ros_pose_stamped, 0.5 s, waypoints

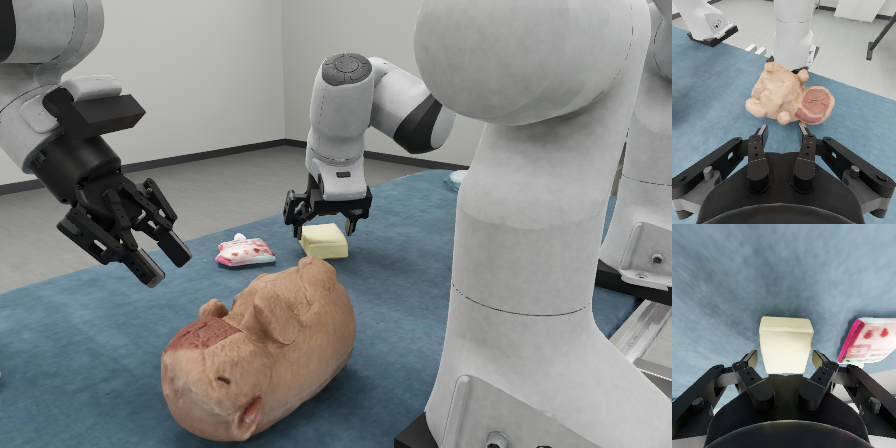R 466 -6 33, 39 -26 -88, 56 83 0, 85. L 329 386 134, -59 -31 -74, -46 89 0, 46. Camera -160 654 346, 64 -71 -31, -74 -67 0
right_pose: {position: {x: 0.4662, y: -0.0062, z: 0.0328}, orientation: {x: 0.282, y: 0.928, z: -0.072, w: 0.233}}
right_gripper: {position: 0.0847}
left_pose: {position: {x: 0.3286, y: 0.3859, z: 0.1336}, orientation: {x: 0.221, y: -0.907, z: 0.087, w: 0.348}}
left_gripper: {position: 0.0464}

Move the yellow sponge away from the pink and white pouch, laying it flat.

right_pose: {position: {x: 0.4708, y: -0.0085, z: 0.0231}, orientation: {x: 0.281, y: 0.928, z: -0.070, w: 0.233}}
left_pose: {position: {x: 0.3395, y: 0.3925, z: 0.1475}, orientation: {x: 0.221, y: -0.907, z: 0.085, w: 0.349}}
